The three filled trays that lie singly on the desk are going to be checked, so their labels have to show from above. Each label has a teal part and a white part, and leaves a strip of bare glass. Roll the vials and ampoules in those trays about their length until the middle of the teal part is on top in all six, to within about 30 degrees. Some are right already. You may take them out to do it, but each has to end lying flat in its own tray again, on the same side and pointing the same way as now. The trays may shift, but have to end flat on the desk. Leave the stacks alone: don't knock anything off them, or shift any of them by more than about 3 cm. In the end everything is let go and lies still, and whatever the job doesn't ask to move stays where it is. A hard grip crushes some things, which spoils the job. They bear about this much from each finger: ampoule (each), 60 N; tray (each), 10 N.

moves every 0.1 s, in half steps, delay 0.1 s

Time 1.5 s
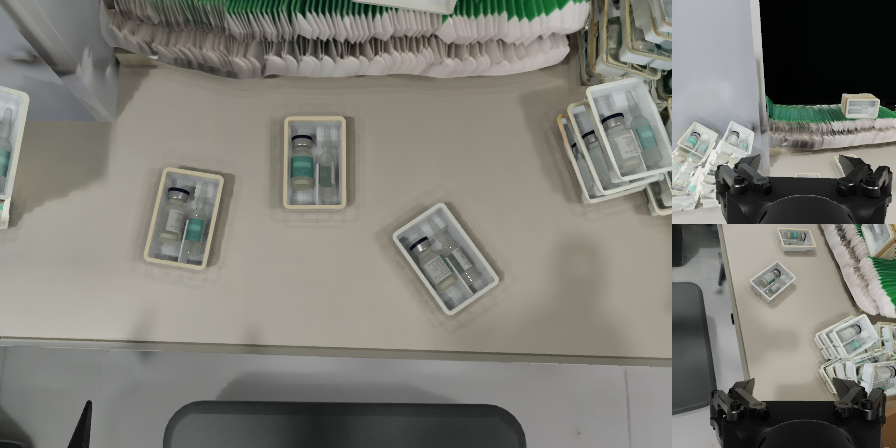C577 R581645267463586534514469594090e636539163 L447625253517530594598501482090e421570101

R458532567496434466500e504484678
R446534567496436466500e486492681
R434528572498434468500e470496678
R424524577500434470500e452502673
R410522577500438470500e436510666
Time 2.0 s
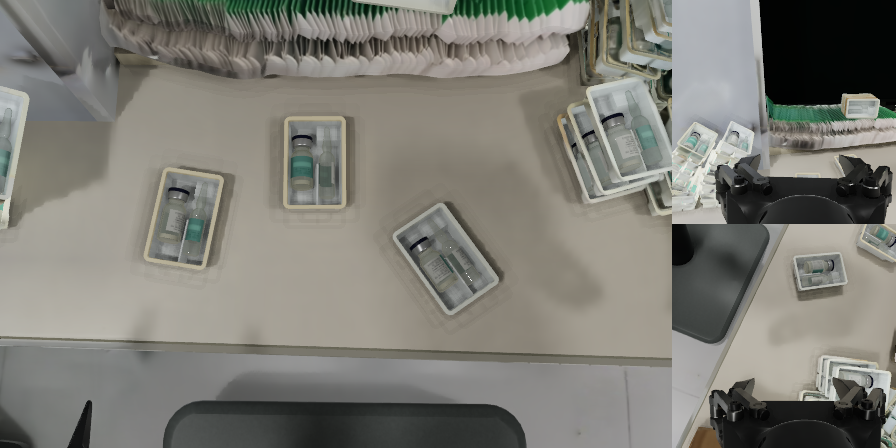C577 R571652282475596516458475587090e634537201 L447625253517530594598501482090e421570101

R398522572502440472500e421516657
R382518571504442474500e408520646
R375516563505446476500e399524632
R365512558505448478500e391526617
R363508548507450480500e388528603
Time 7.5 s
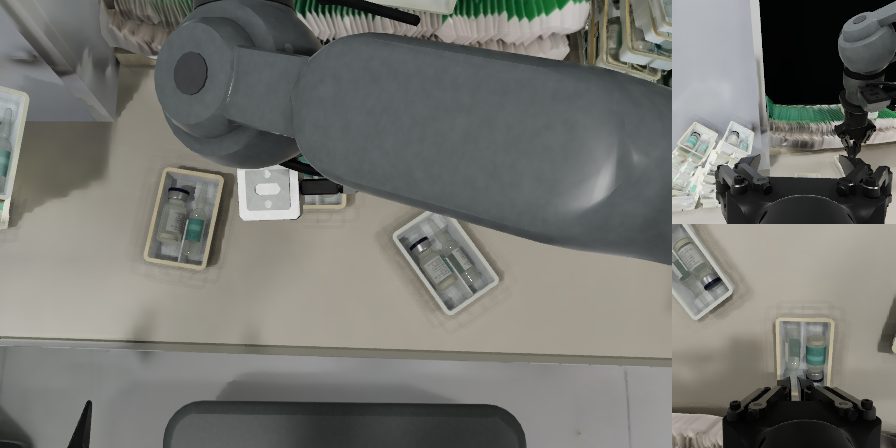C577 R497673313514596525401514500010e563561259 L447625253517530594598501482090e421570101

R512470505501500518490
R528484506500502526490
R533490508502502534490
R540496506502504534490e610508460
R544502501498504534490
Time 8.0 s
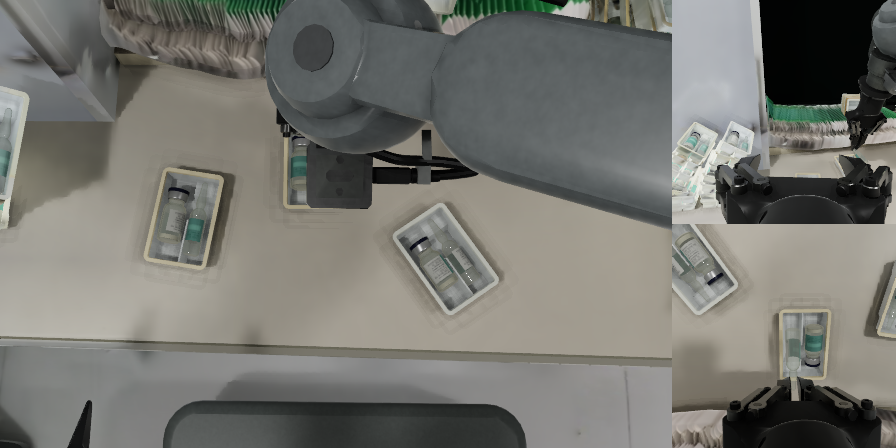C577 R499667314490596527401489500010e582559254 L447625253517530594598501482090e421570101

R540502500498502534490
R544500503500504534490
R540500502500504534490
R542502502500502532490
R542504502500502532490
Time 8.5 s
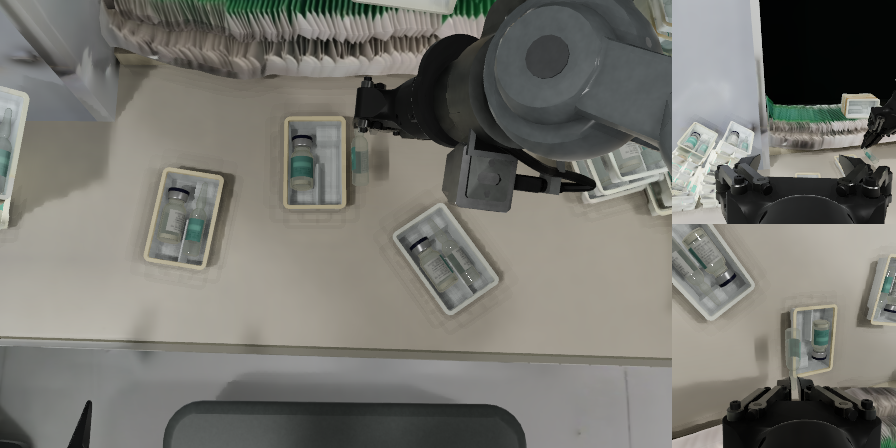C577 R504667314462589526408461500010e600561244 L447625253517530594598501482090e421570101

R544504503500504532490
R544506503498504532490
R542506502498504534490
R538506504500504530490
R536508502499502524490
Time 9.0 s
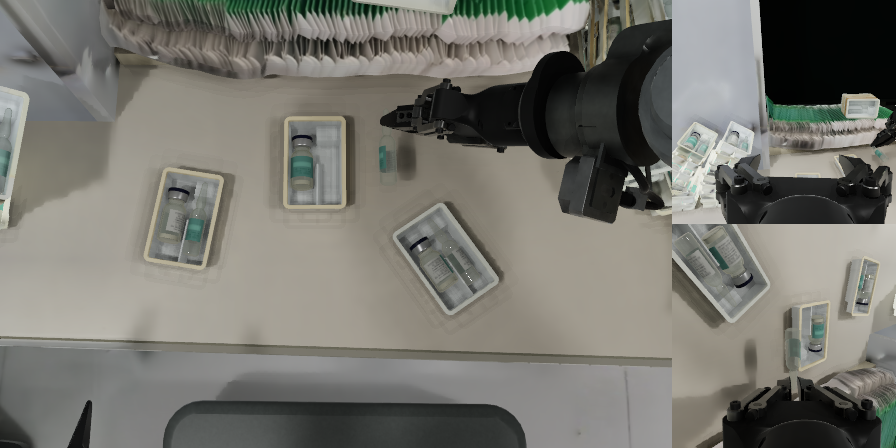C577 R512667314435571526427432500010e610565234 L447625253517530594598501482090e421570101

R526510502501502518490
R522516505501502514490
R512526501499502510490
R506532502
R498528498e485506513
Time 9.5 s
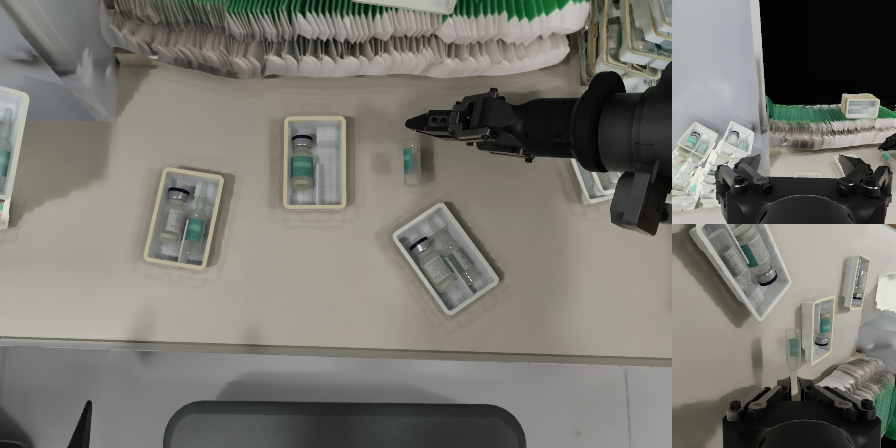C577 R516671315427563527435424501010e611568231 L447625253517530594598501482090e421570101

R498522500500500502490e485502515
R500514502
R500510504
R498510502
R498514500
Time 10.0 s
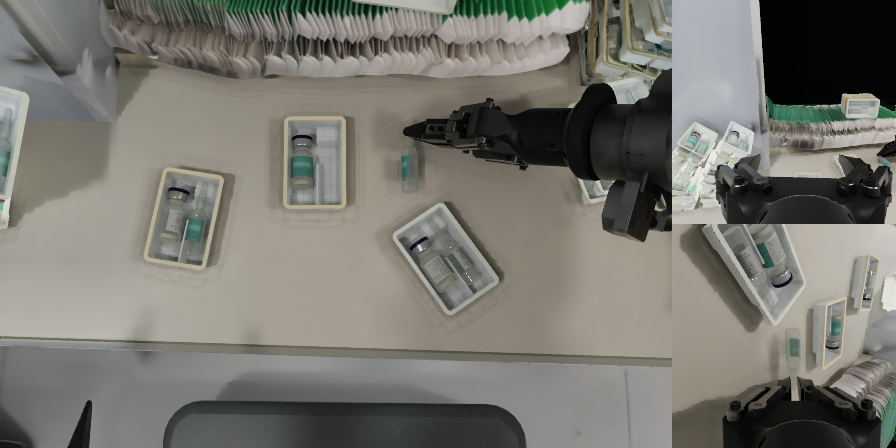C577 R516675315426562527436423501010e608570233 L447625253517530594598501482090e421570101

R498512498
R498508498
R500508500
R500506500
hold
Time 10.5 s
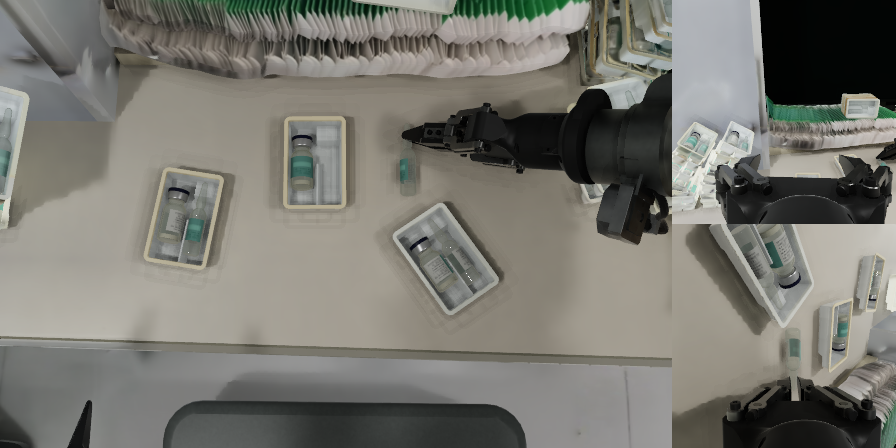C577 R516678315427562527436423501010e607571234 L447625253517530594598501482090e421570101

hold
hold
R500500500500498500514
hold
R506492498
R516488495500500500494
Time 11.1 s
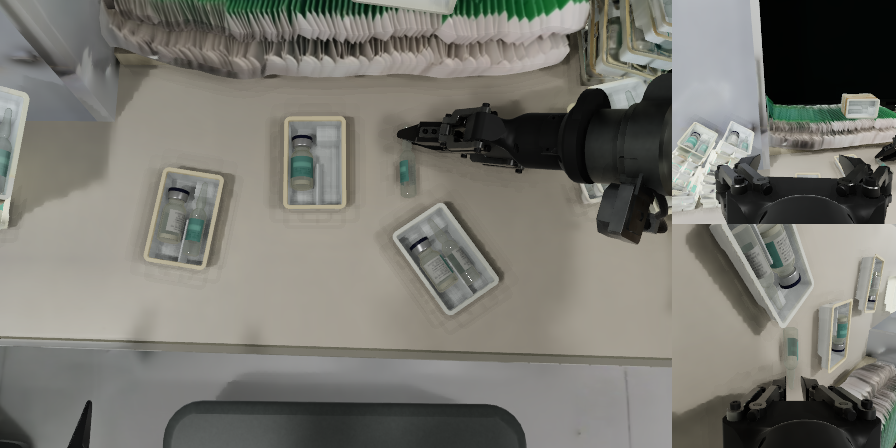C577 R515677315426562526436423500020e607570234 L447625253517530594598501482090e421570101

R522480495500500492492
R522472497501500486493
R508466502501500480500
R504476502500500472500
R492478502502500468500
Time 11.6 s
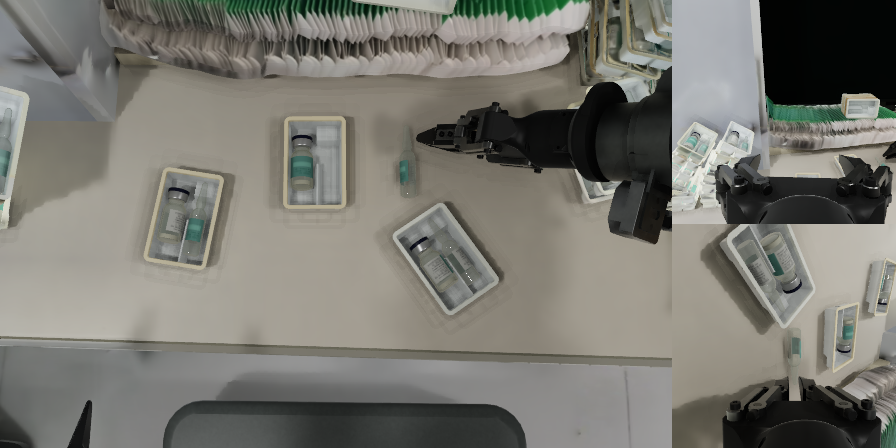C577 R520675313436572526426433502014e611565233 L447625253517530594598501482090e421570101

R488482503502498464500e488462531
R484484501500498464500e476464539
R480484503500496464500
R480486501502496464500
R478486503502496464500
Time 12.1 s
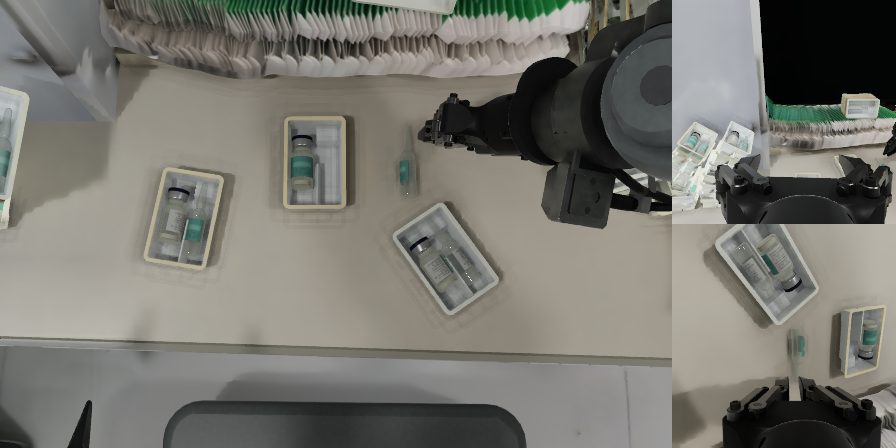C577 R520673313468591527406466502014e605557241 L447625253517530594598501482090e421570101

R476490499500496466500
R476490503500498464500
R478492501500498464500
R474492504500496464500
R478496503500496468500
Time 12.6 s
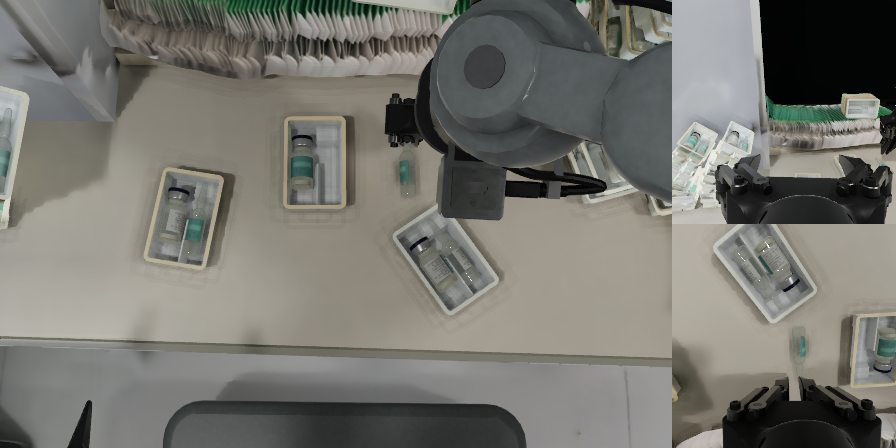C577 R519672313498597525400497503014e591555251 L447625253517530594598501482090e421570101

R478496503500496472500
R486502505501498478500
R486508507501498484500
R492516504501498490500
R496520500
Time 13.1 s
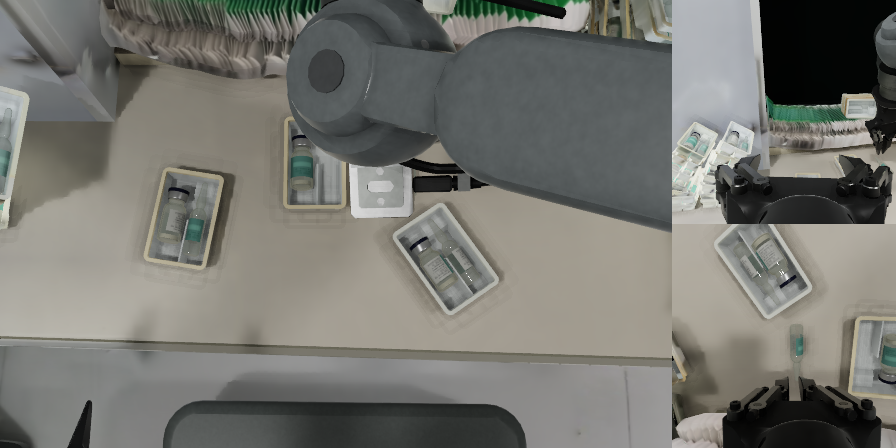C577 R517673314518595526402518501014e576556258 L447625253517530594598501482090e421570101

R500518502500500496500
R500514504
R498512504
R500512504
R502512504
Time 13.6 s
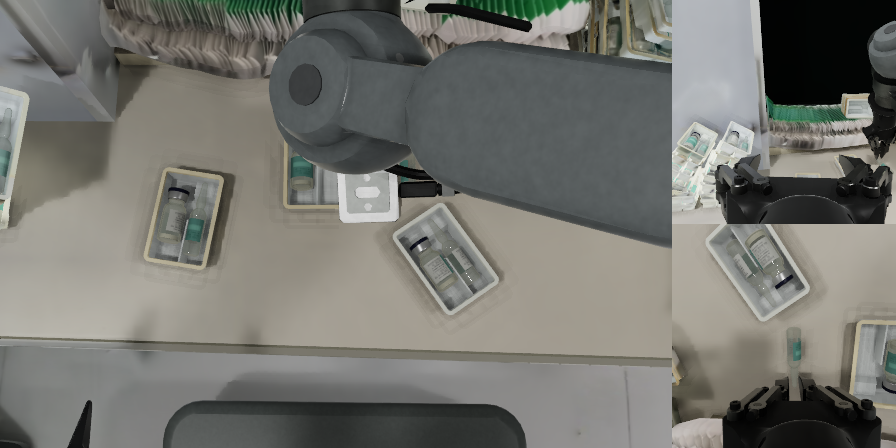C577 R517677314520594526402521502014e572558258 L447625253517530594598501482090e421570101

R500512502
R500508502
R498504502
hold
hold
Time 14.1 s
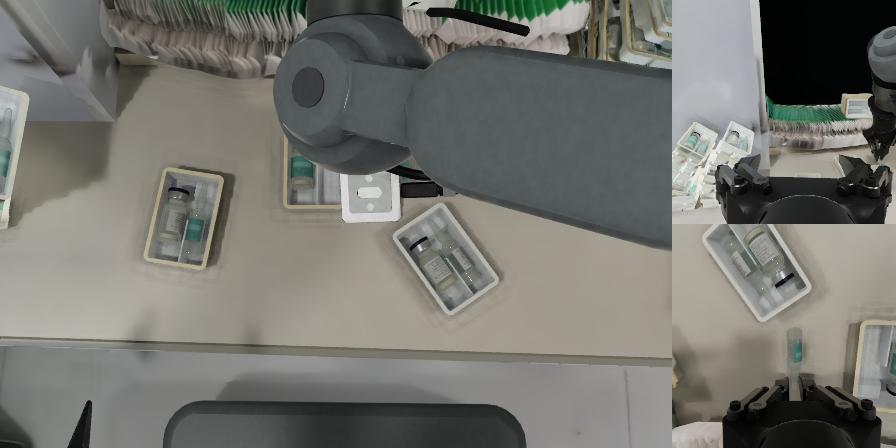C577 R517678315520594526402521502014e572559258 L447625253517530594598501482090e421570101

hold
R498500500500498500492
R500500500500500500492
R498492500500500500495
R498486500
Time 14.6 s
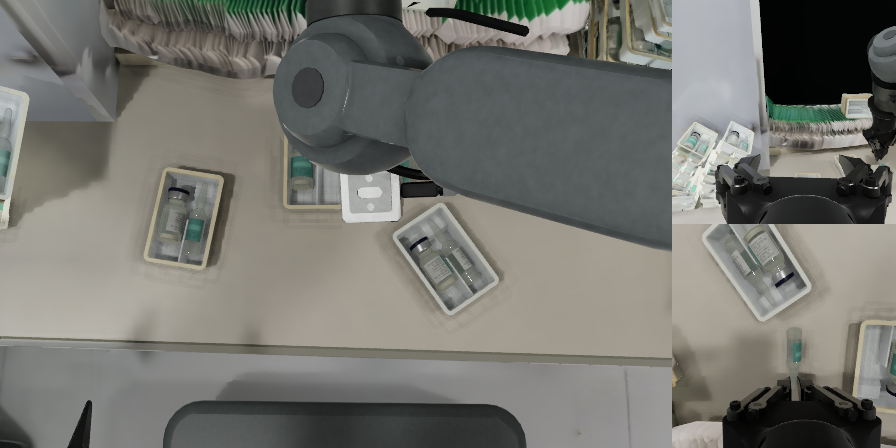C577 R517678314520594526402521501010e572559258 L447625253517530594598501482090e421570101

R498480502500500508500
R500480504501500516490
R506484506499502524490
R508490504500502530490
R512492505502502534490
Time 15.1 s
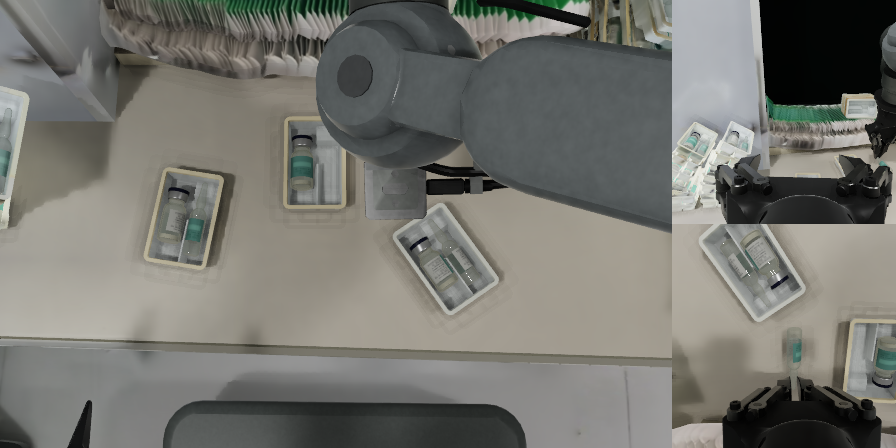C577 R515675314504597526400504500010e582557255 L447625253517530594598501482090e421570101

R514496503500502536490
R516498501500504536490
R516500503500504534490
R514500499500502536490
R514500501500502536490
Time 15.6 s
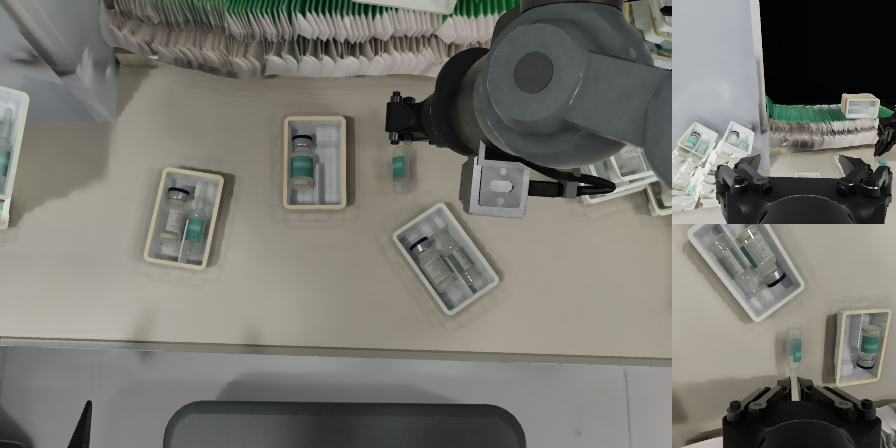C577 R514675314474593526404474499010e598558247 L447625253517530594598501482090e421570101

R520502501498504534491
R516502503500504534490
R516502505500504536491
R516504503498504536491
R518506505500504530490
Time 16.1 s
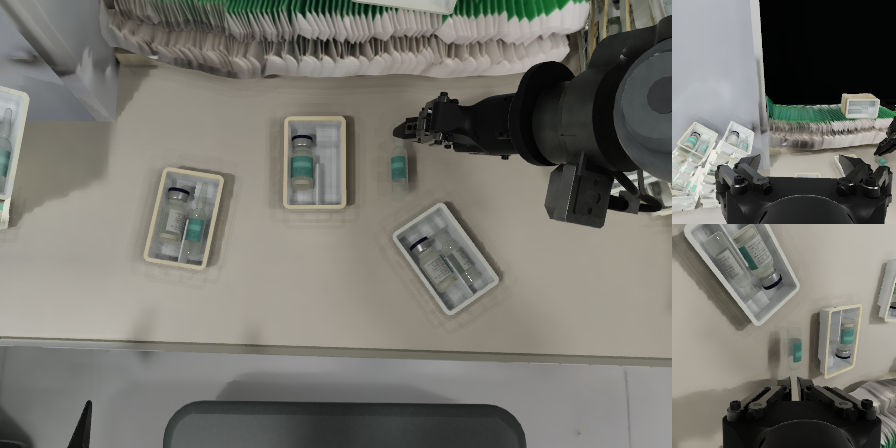C577 R514674314444579526418442500010e607562238 L447625253517530594598501482090e421570101

R514506503500502526490
R510506501499502520491
R510508503501502516490
R506510502501502510490
R506514502
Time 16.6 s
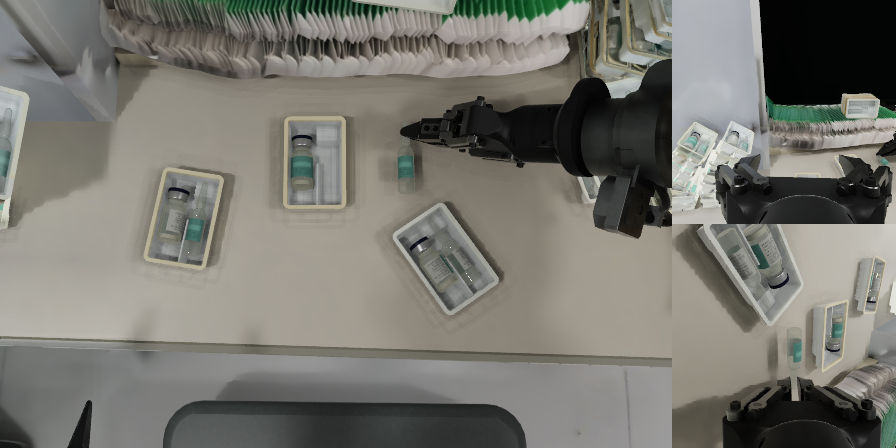C577 R516675314430566527432427501010e608567235 L447625253517530594598501482090e421570101

R498510502500500504491
R496506504
R500508502
R498506502
R500504502
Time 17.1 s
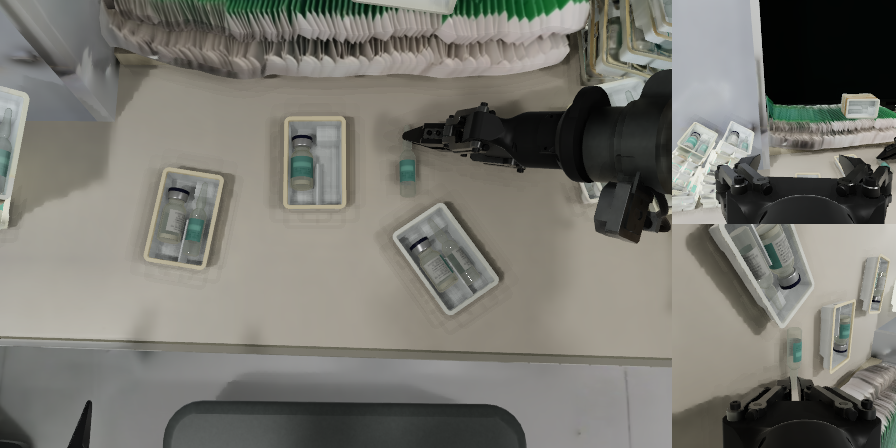C577 R516677314429565527433426501010e607569235 L447625253517530594598501482090e421570101

hold
hold
hold
R500500500500500500514
R500498500
R506492498
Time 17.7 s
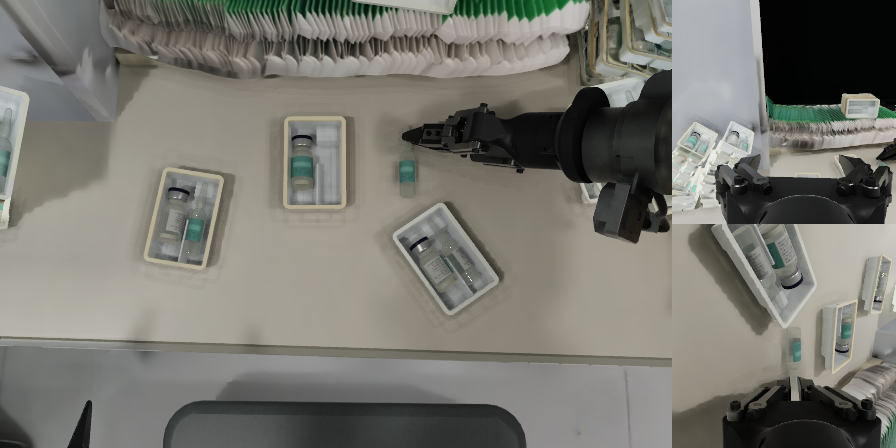C577 R516677315428564527433425501019e608568234 L447625253517530594598501482090e421570101

R514488495500500500494
R520480495500500492491
R520470497501500486493
R508468500501500478500
R504478502500500472500
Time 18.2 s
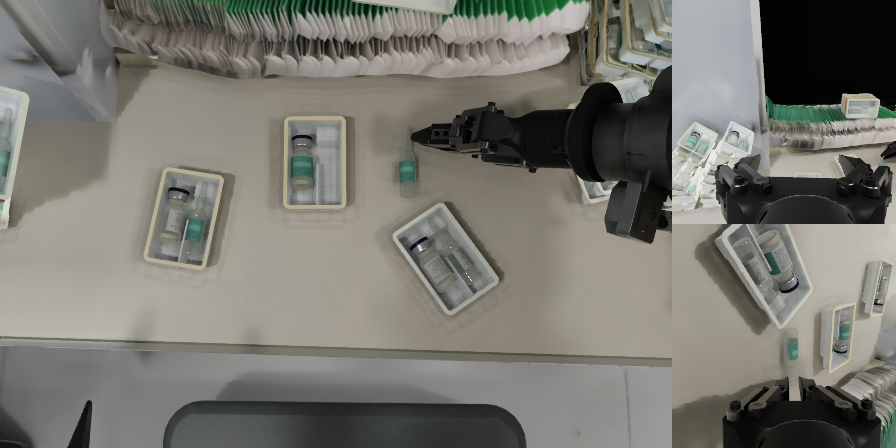C577 R520675313436572526425433501014e610564234 L447625253517530594598501482090e421570101

R494482502500500468500
R492486502502500466500
R482486499502498466500
R480488499500498466500e464472542
R480488499500496464500e455474549
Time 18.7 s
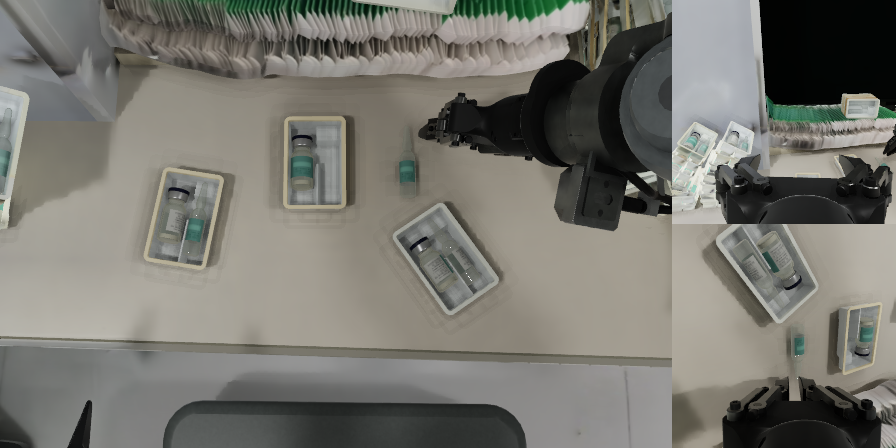C577 R520673313463589527408461503014e606558240 L447625253517530594598501482090e421570101

R482488501500496464500
R478490499500498466500
R480494499500498464500
R478494497500496464500
R478494501500496464500
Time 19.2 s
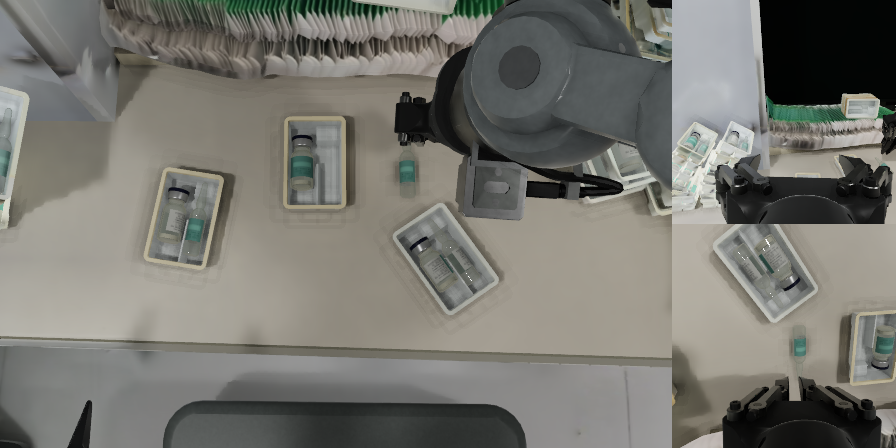C577 R519672313495596526400494502014e592555251 L447625253517530594598501482090e421570101

R480496501500498464500
R480498501500498464500
R480498501500498468500
R482498501500498472500
R488506501501498478500
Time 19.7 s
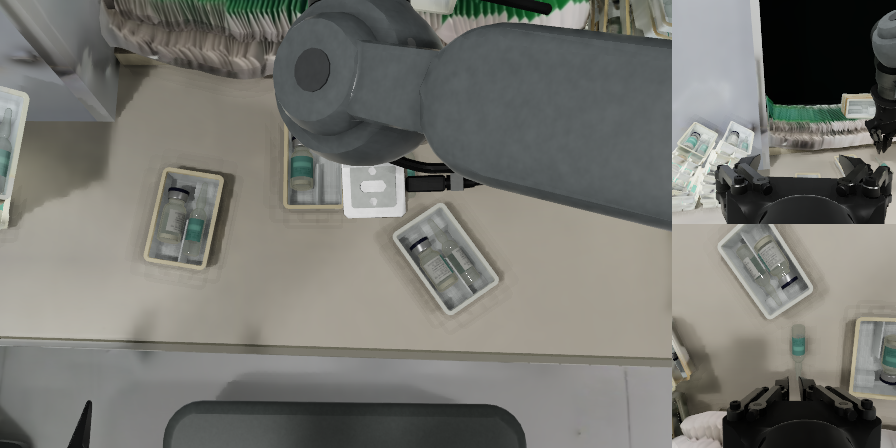C577 R517672314522594526403522502014e573555259 L447625253517530594598501482090e421570101

R490514499499498482500
R498520498499500488500
R500520500
R504518500
R504514502500500498500
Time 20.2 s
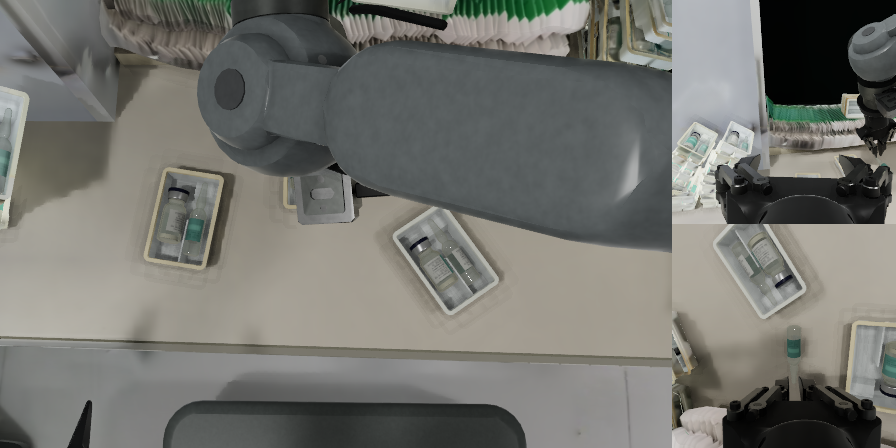C577 R516675314532591526406533501014e563558260 L447625253517530594598501482090e421570101

R502512502
R504512502
R504512502
R506512500
R504508500
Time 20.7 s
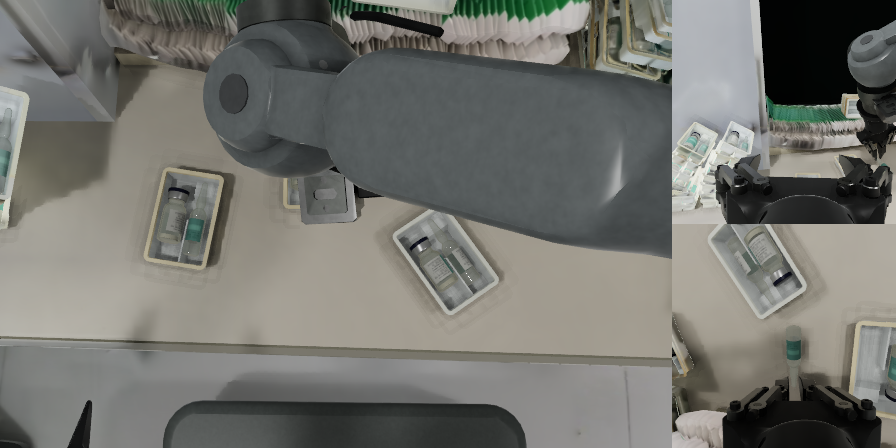C577 R517678315533591526406533501014e561559260 L447625253517530594598501482090e421570101

R502504500
hold
hold
hold
R500500498498498498492
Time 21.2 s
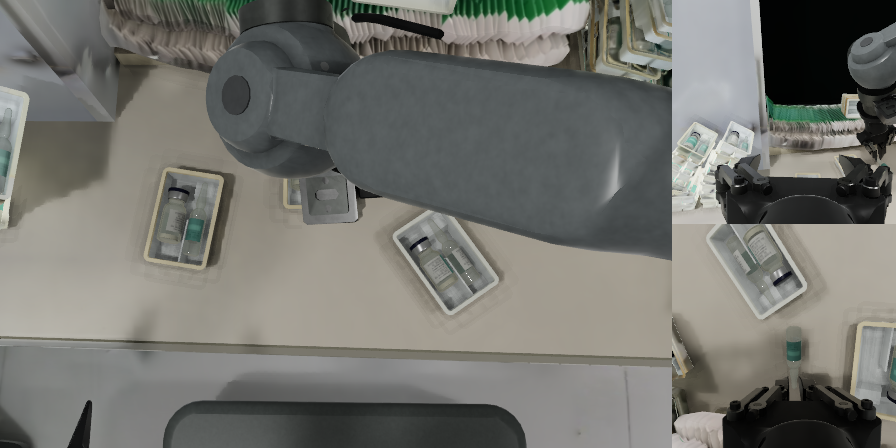C577 R517678315533591526406533502014e561560260 L447625253517530594598501482090e421570101

R500500498500500498492
R500488500500500500495
R502480498
R504466502500500504500
R502458504501502510500
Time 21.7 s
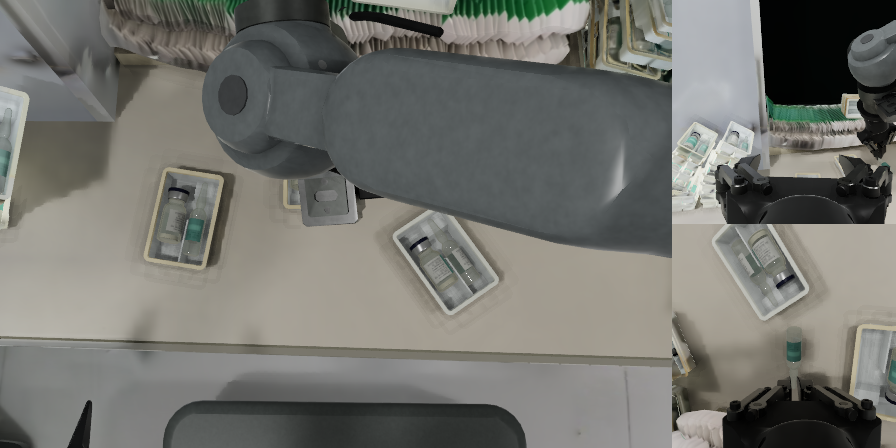C577 R517676314532591526406533500010e563558260 L447625253517530594598501482090e421570101

R478458505501502518491
R456462505501500524491
R442476501500498526491
R448488501499498524491
R464494502501500518491
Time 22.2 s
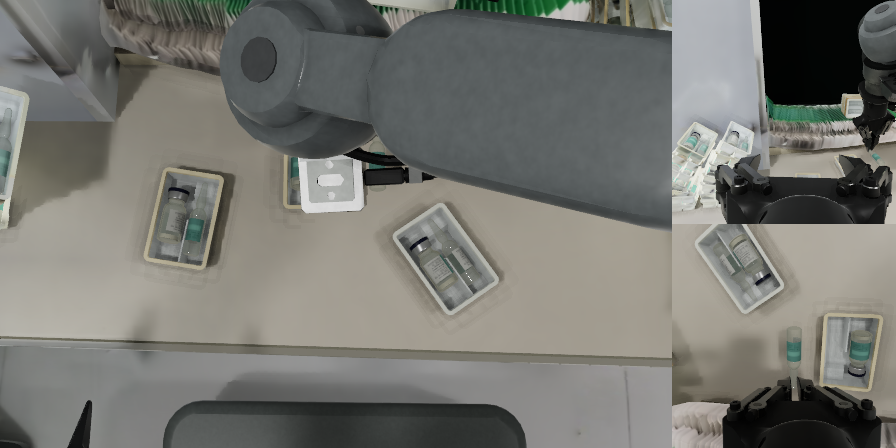C577 R506669314513596526401514499010e570554260 L447625253517530594598501482090e421570101

R472496500501500514491
R472498500499500514491
R474496500499500512491
R482496501500500508491
R486502501500500508491
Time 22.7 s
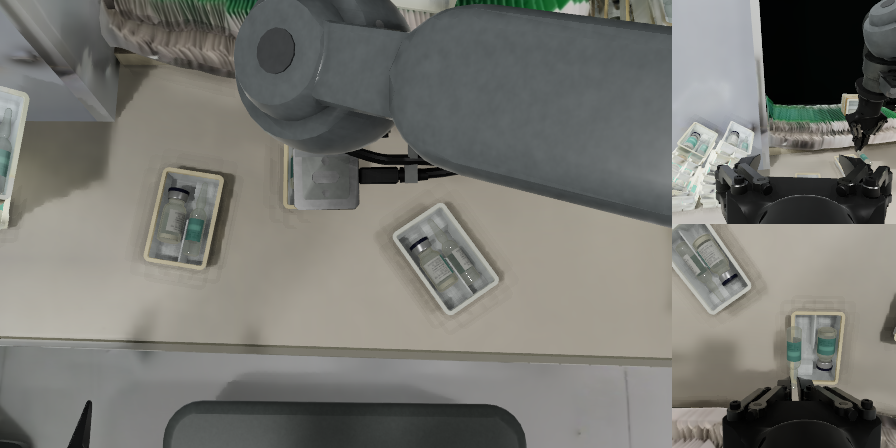C577 R499668314503597526400503499010e573555259 L447625253517530594598501482090e421570101

R490508501500500506491
R494508500500500506491
R494508500e510518493
R496508502500500506491e510520491
R492510498498500506491
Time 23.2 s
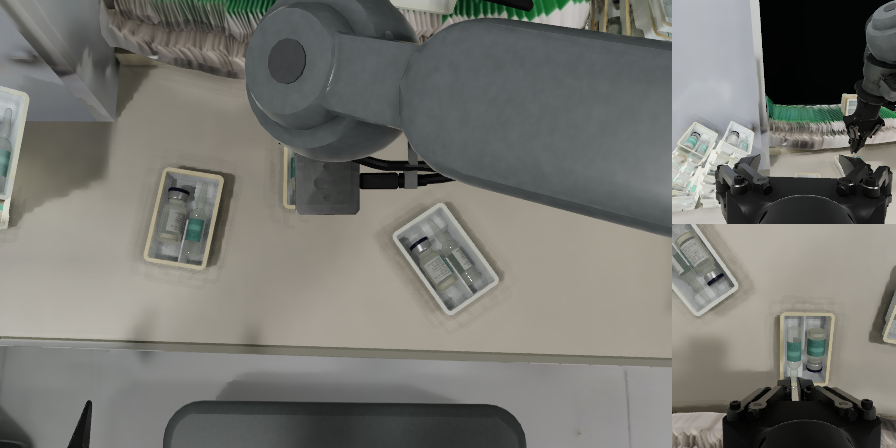C577 R497670314498596526400499498010e574557258 L447625253517530594598501482090e421570101

R498506500
hold
hold
R498496502
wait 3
R500510502
R500518504
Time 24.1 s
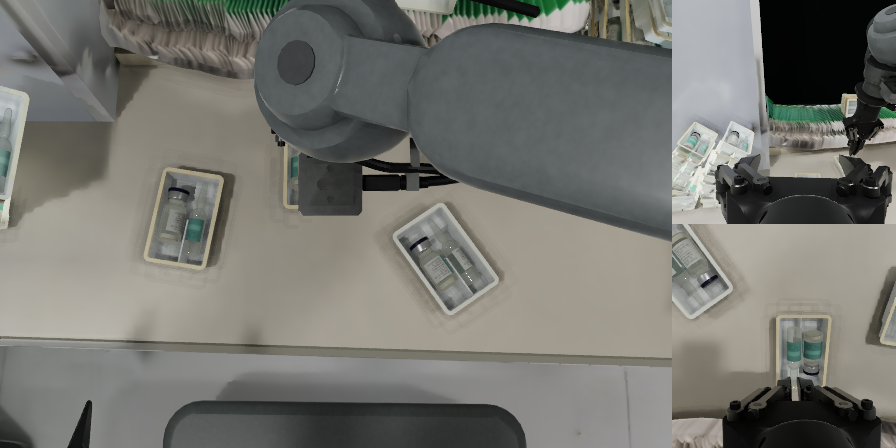C577 R496671314496596526400497498010e574559257 L447625253517530594598501482090e421570101

R500520500
R502520496
R502518496
R502516496
R500514498
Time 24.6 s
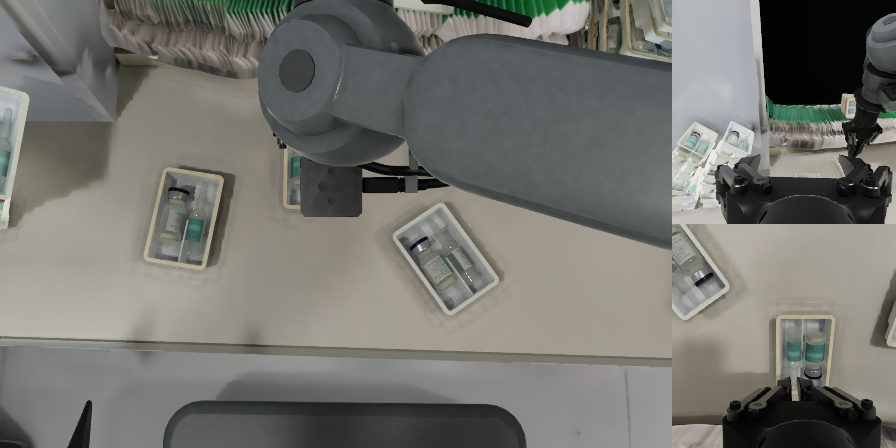C577 R496675314496597526400496498010e573561257 L447625253517530594598501482090e421570101

R500514498
R502514498e500518494
R502512498e502516494
R502506496
hold
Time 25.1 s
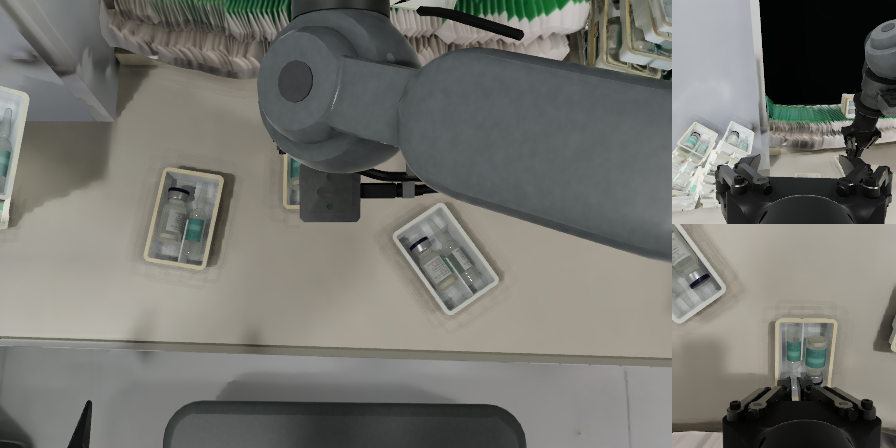C577 R496678314496597526400497498010e573563257 L447625253517530594598501482090e421570101

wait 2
R502500500500502500514
hold
R502494496
R502486494500500500494
R502468494500500500491
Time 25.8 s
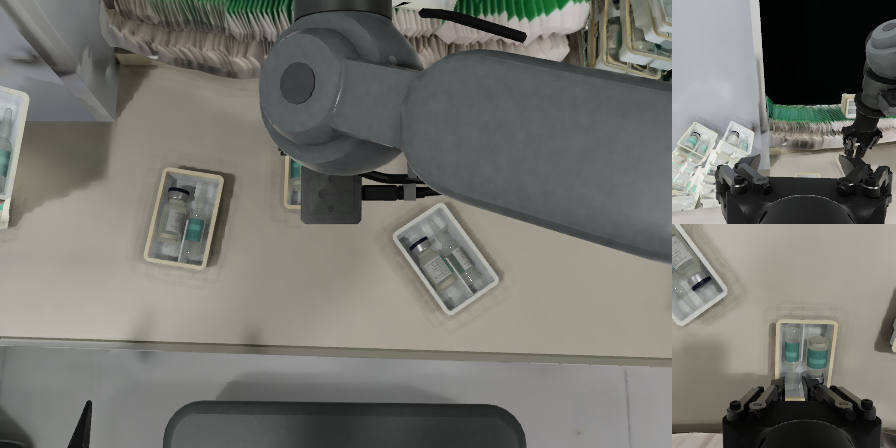C577 R497677313496597526400497498021e574563256 L447625253517530594598501482090e421570101

R500454494500500500493
R517456481500490502500
R532464468500480502500
R552472459500476500500
R556474457500474498500
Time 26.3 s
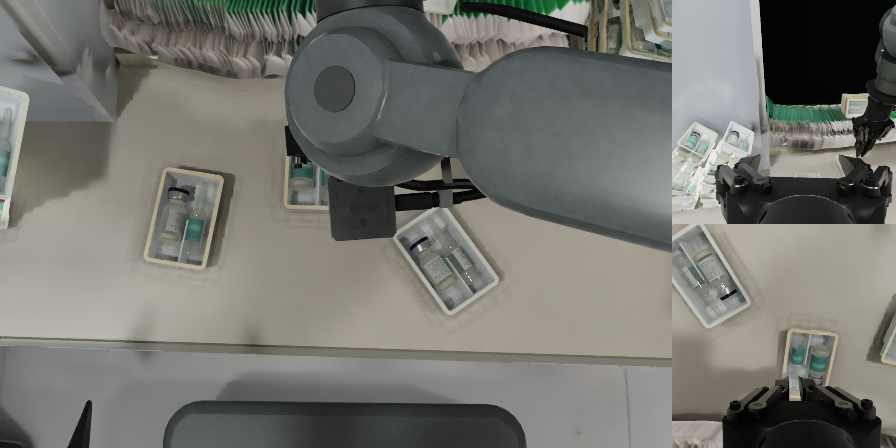C577 R501668306492597524401496486014e584557254 L447625253517530594598501482090e421570101

R548480465500480498500
R546482465500478500500
R549484455500474500500
R546488465500482500500
R542492467500482500500
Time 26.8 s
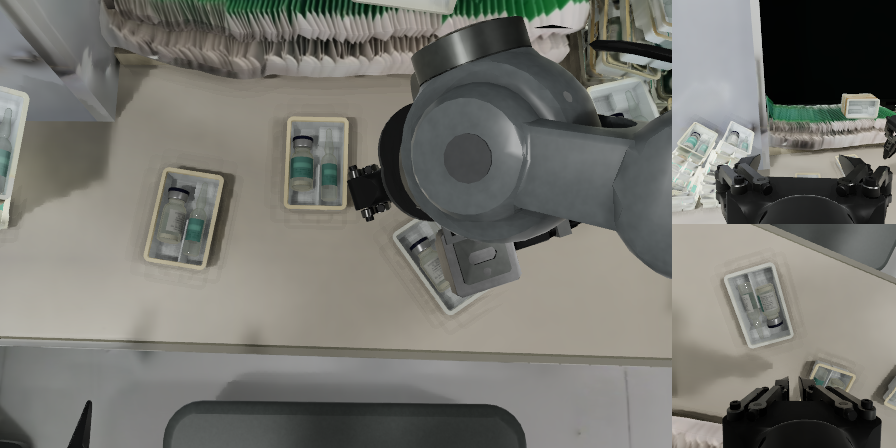C577 R512664296488597522406496465014e598550249 L447625253517530594598501482090e421570101

R538494468502480500500
R538498468500484500500
R531500474500488500500e521466489
R525500483500490500500e514462495
R523498487502490498500
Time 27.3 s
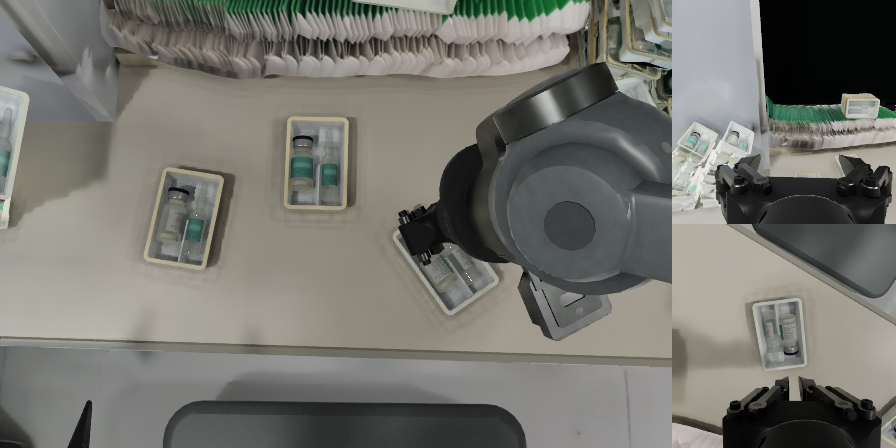C577 R518663289484597520412496452014e606545244 L447625253517530594598501482090e421570101

R520498491502492498500
R513500489
R512500491500496500500e500474502
R510500491500494500500e498468504
R512498495500494498500
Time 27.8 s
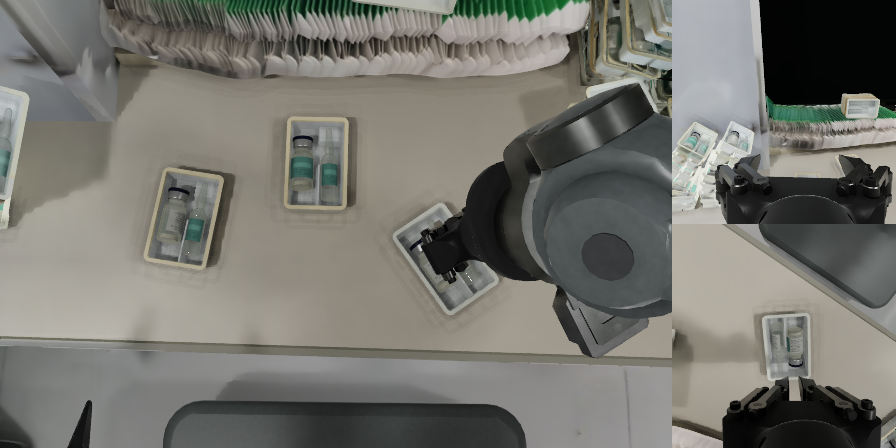C577 R522663286483597520415496447014e608541243 L447625253517530594598501482090e421570101

R508498494500494500500
R506500496
R506500498e496482504
Re492482506
hold
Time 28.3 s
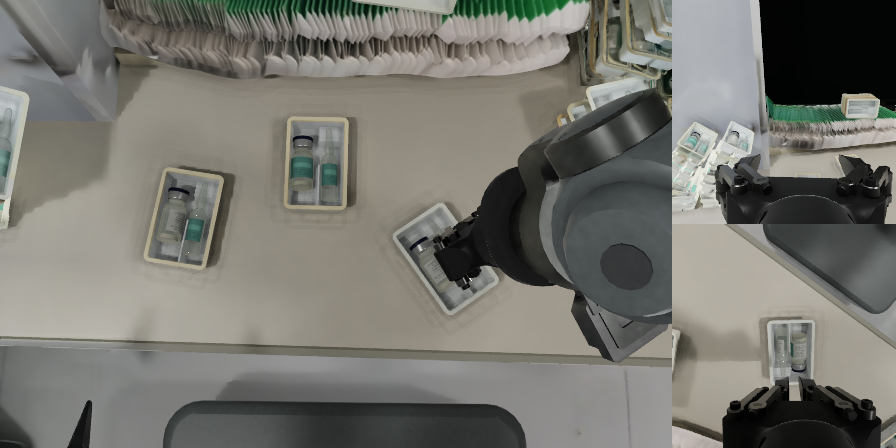C577 R523663285483597519416496445014e608538243 L447625253517530594598501482090e421570101

hold
hold
hold
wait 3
R503522510
R505542518
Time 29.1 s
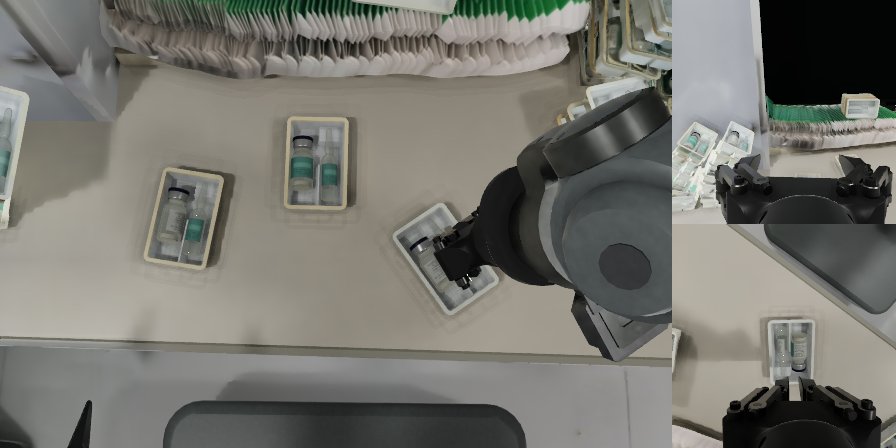C577 R523664286482596520417496445014e607537244 L447625253517530594598501482090e421570101

R507536512
R504528508502500498500e481500515
R503528512e479498517
R506520508
R502518508
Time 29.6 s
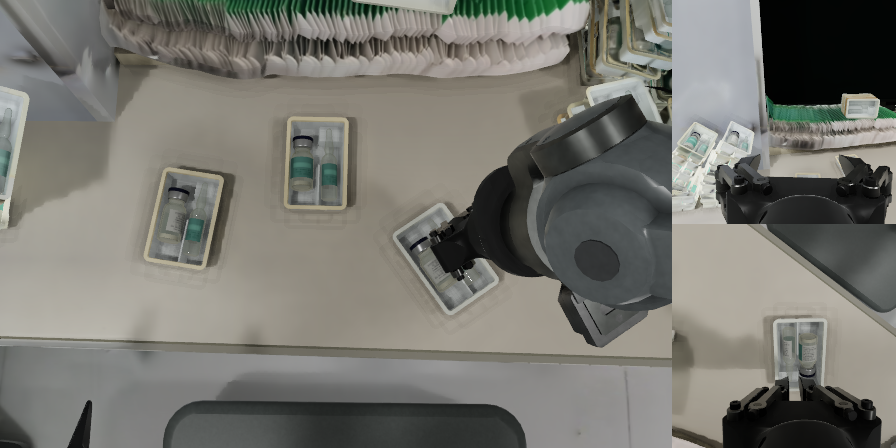C577 R524671288483596520417497445014e603539246 L447625253517530594598501482090e421570101

R498522504
R500524502
R500520502
R500516502e485500511
R498514502e485498511
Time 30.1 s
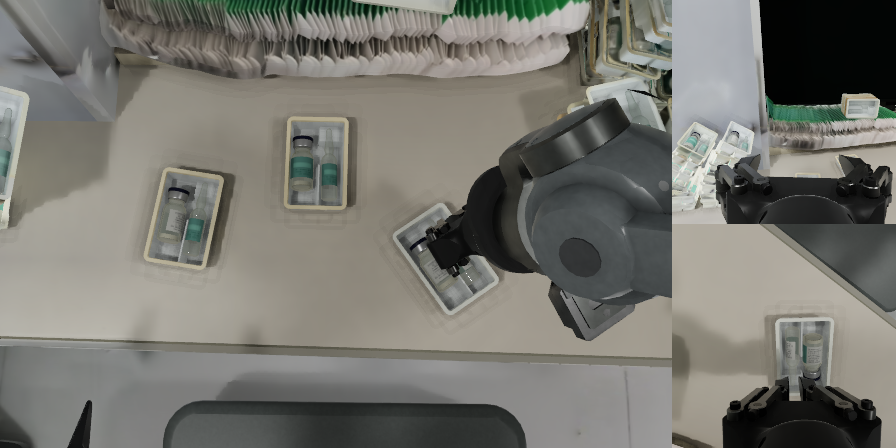C577 R523675290483596521416497445014e601541248 L447625253517530594598501482090e421570101

R500510502
R500510504
R500514502
R500512500
R500506500
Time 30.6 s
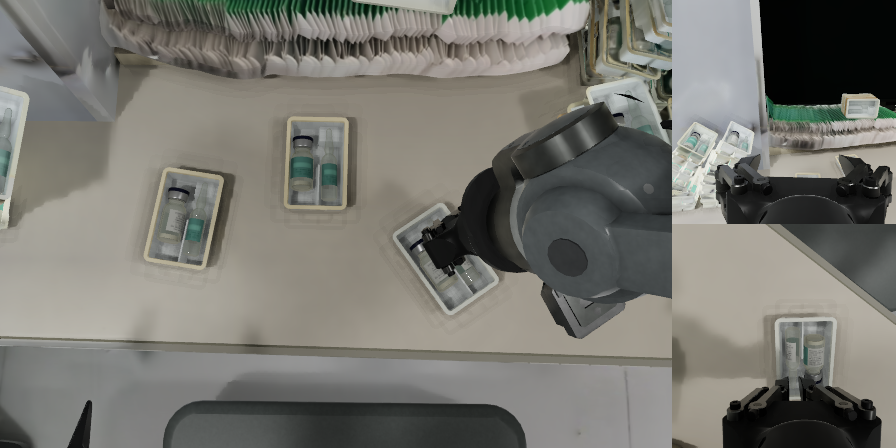C577 R523677290483596521417497445014e599541249 L447625253517530594598501482090e421570101

hold
hold
hold
R502502500500500498492
R502500500500500500492
R502486498500500500495
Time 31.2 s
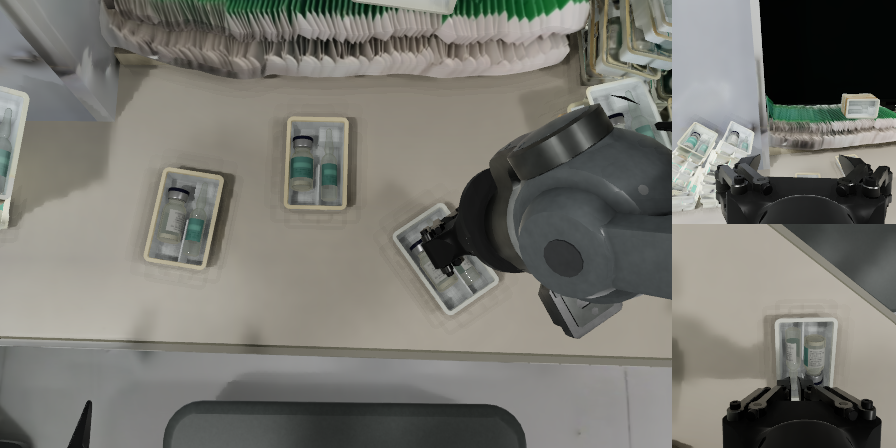C577 R523678290483596521417497445010e599541249 L447625253517530594598501482090e421570101

R502472500
R500458504
R500450506
R486458505506496494491
R474468502509492489491e467472522
